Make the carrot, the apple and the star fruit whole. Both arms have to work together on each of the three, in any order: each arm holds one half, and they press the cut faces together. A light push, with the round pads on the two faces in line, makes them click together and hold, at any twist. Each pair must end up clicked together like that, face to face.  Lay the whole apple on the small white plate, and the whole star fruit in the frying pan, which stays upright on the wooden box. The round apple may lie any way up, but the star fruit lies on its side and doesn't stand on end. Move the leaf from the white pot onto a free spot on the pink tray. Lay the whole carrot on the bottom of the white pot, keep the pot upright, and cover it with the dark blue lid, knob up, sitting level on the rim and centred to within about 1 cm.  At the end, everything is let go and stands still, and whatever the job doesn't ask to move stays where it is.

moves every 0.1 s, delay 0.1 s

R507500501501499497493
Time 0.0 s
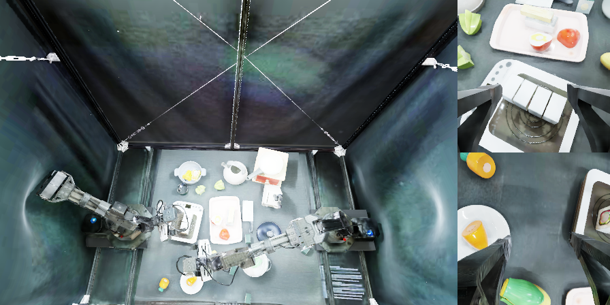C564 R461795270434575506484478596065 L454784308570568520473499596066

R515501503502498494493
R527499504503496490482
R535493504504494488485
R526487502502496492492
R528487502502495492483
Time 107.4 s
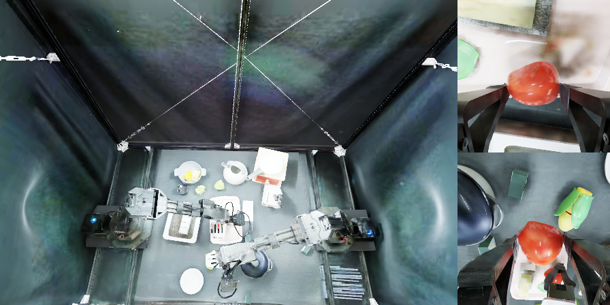C564 R500791268504600497401504491047 L488810310486599507497493600050

L509502499
L509501499
L508499500
L508498500
L507499501
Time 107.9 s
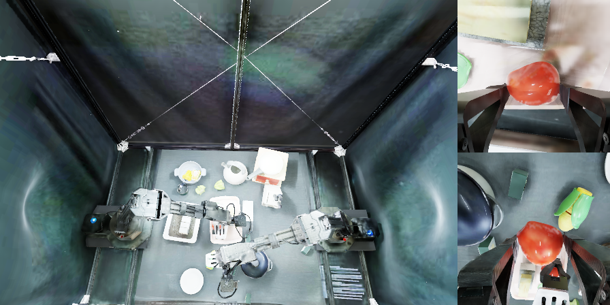C564 R500791268504600497401504491047 L489813310485599507497493600050

L506499501
L506500501
L506500501500500498515
L505499501500500498515
L504499500499500498511
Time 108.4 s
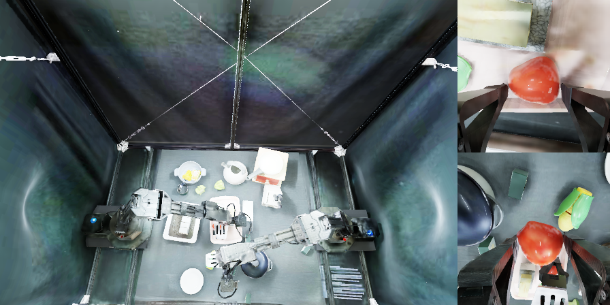C564 R500791268504600497401504491047 L489814310486599507497492600061

L504499497
L504499497
L504499497
L504499497
L503499498
L503499498
L503499498
L503499498
L503498498
L503498498
L503498498
L503498498
L503498498
L503498498
L503498498
L503498498
L503498498
L503489498
L503480498
L495468503498499497500
L489456509498498495500
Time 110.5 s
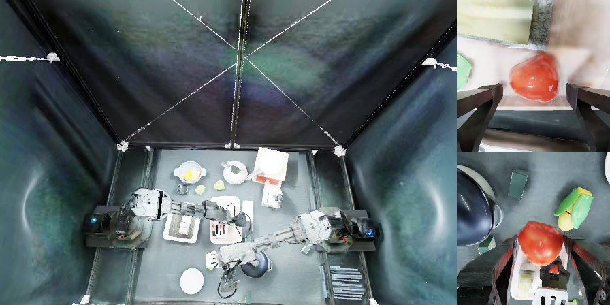C564 R500791268504600497401504491047 L488811309485599506497494600064

L486460513498497494500
L485473514498497495500
L488482512498497495500
L491485510498498495500
L494487509499499496500
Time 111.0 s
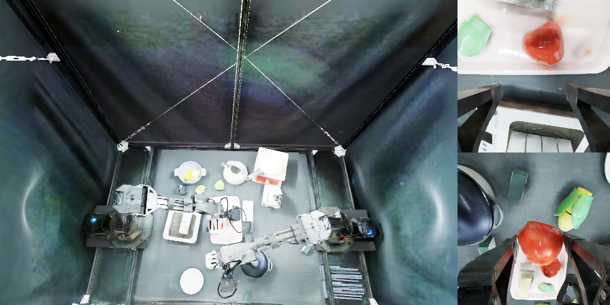C564 R500791268504600497401504491047 L482802312489599503494497600064

L496488508499499496500
L497489507499499497500
L497489507499499496500
L496489508500498496500
L496489507500498496500
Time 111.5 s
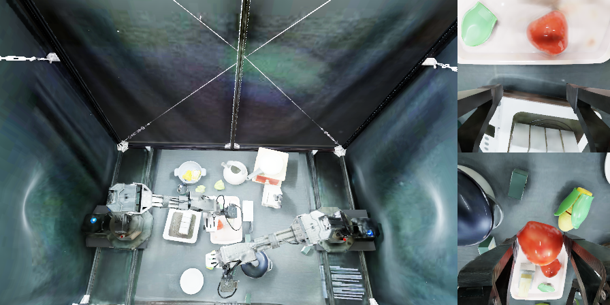C564 R500791268504600497401504491047 L479801314491600501493498600064

L498490506500499497500
L501491505
L502492505
L502493505
L502493505
L502492505
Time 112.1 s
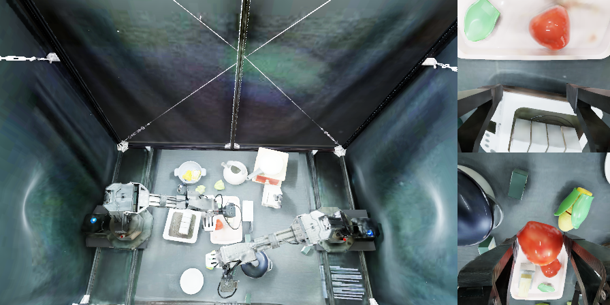C564 R500791268504600497401504491047 L478800314492600501492498600064

L502495504
L501497503
L501498501
hold
hold
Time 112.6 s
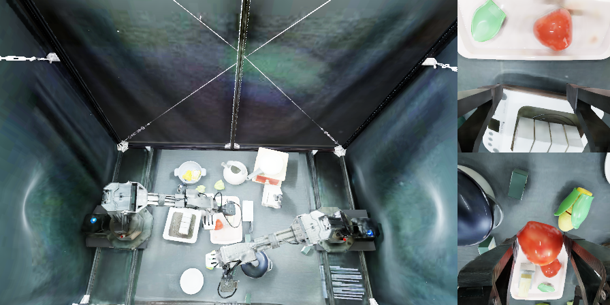C564 R500791268504600497401504491047 L478798315494600501492498600064

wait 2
L507504497499501500500
L512508494499503500500
L521516489499505500500
L525521486498507501500
L522519486498507501500
L515519488499505500500
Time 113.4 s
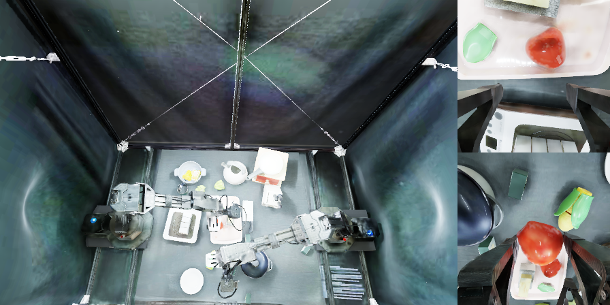C564 R500791268504600497401504491047 L486803313493600499498500600064

L510520491
L507520492
L506517493
L504514494
L503512495
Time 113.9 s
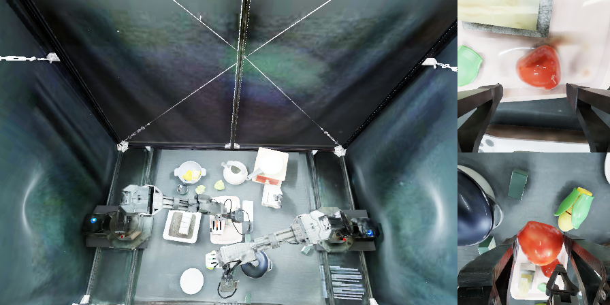C564 R500791268504600497401504491047 L488810311494600499500501600064

L502512495
L500511495
L499510495
L498510496
L497510495
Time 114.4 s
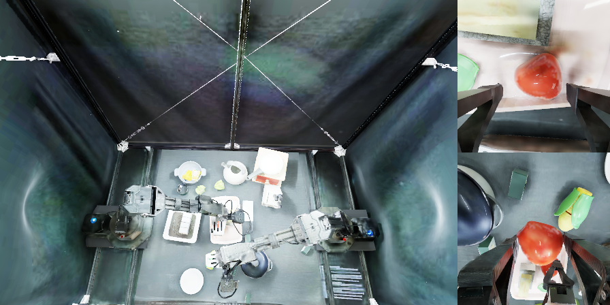C564 R500791268504600497401504491047 L489812311495600499500501600064

L497510495
L497508495
L497507495
L497506495500502502494
L496507496500502502494
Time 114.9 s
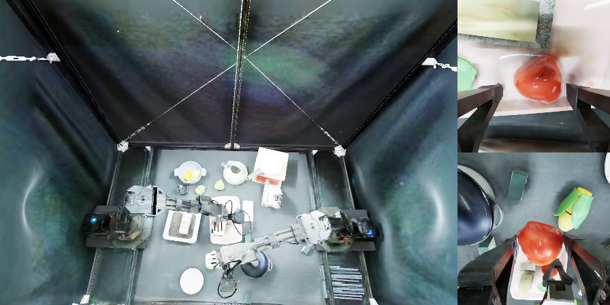C564 R500791268504600497401504491047 L489813311495600499500501600062

L497506495500502502487
L498504497500501501487
L498502498500500501487
L499501499499500500487
L499501499499500500494
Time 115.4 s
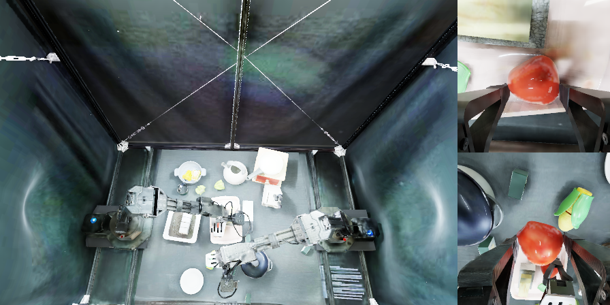C564 R500791268504600497401504491047 L489814310494600499501501600049

L499502500500500500494
L500501499500500500494
L499501499500500500504
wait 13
L499496499
L499491500
L500484499
L500478500
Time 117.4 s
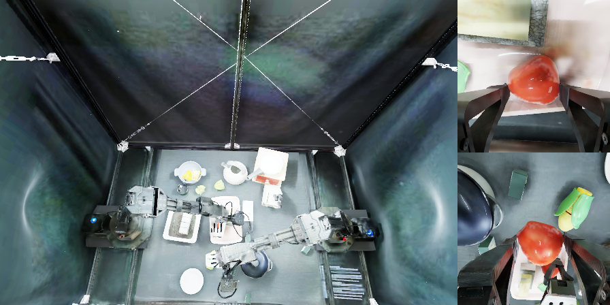C564 R500791268504600497401504491047 L488814310492600499501501600049

L503477500
L506478500
L506484501
L507487501
L507490501
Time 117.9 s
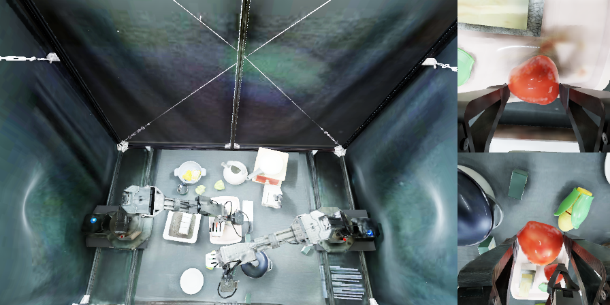C564 R500791268504600497401504491047 L487810310491600499502501600049

L507490501
L506490501
L506490501
L505492501
L503496501
L502498501
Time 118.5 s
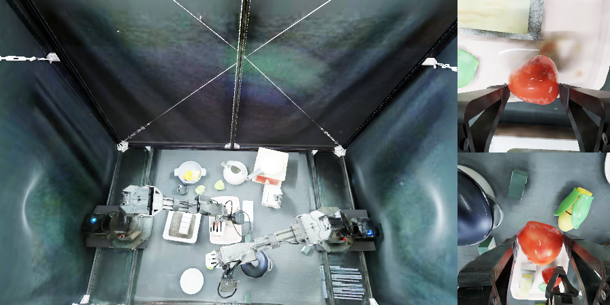C564 R500791268504600497401504491047 L489807310494600499502501600049

hold
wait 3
R499501496499499503500 L502490499500500499500
R498501492497498506500 L504481499500500497500
R497502484494495510500 L513480498500499491500
R496499477491493514500 L521484497500499485500
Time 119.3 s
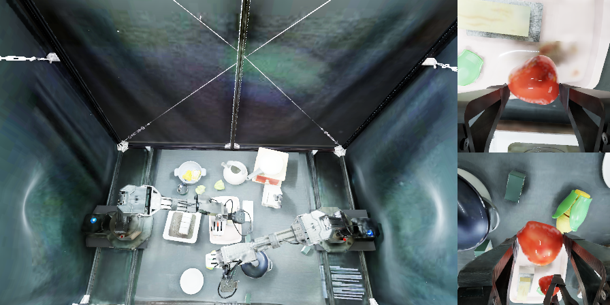C564 R499793266499600494401499489047 L490802310498600499501501600049

R497497472489493518500 L526490495501499480500
R498496471489493520500 L526495494501499478500
R501494473489494521500 L526497493500500478500
R502492476489495521500 L525496493500500478500
R504490481490496522500 L524494493500500478500
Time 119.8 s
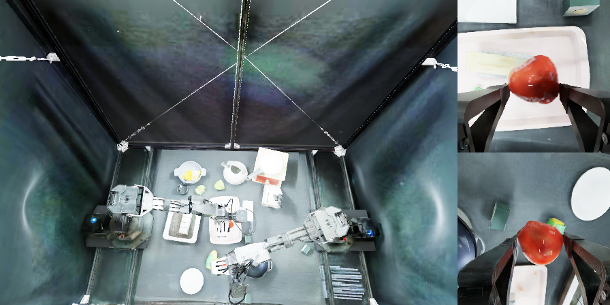C564 R498792256473593477407468482047 L503798308531595500500500600049

R506489484491498522500 L522492492500500477500
R509487489493500523500 L520490492499500477500
R511486493494501523500 L518489492499500478500
R513485499495502523500 L516487492499500478500
R515484504496503523500 L514485491499500478500
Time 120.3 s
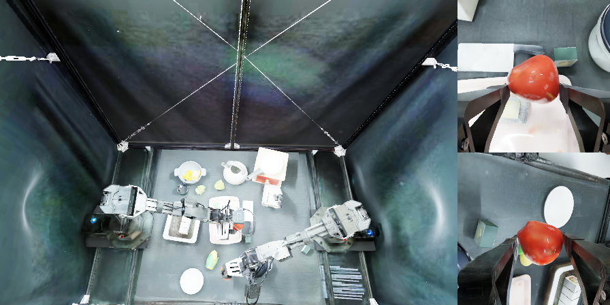C564 R501786253443576467424437486047 L513792305562578500499501600049

R519485512498504523500 L511484490499501477500
R522484516499505523500 L508484490499501477500
R525484522501506522500 L504483490499500478500
R527485526502508521500 L501483491498499479500
R520492519501507513500 L499490495498500486500
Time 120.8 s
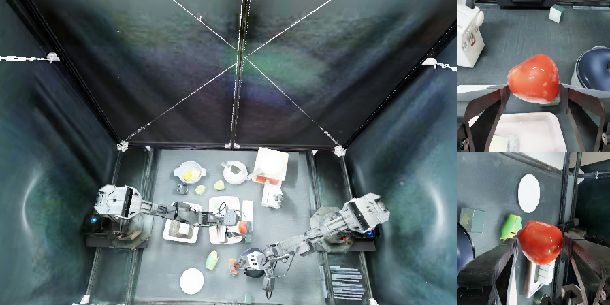C564 R509778261418551472449414491047 L517782300586552498500504600049

R520494520501506512500 L497492495499501487500
R523494524503506513500 L495492494499501486500
R523494523504506512500 L494492494499501487500
R524493523504506512500 L492492493498501487500
R527493525505506512500 L490493493498501486500
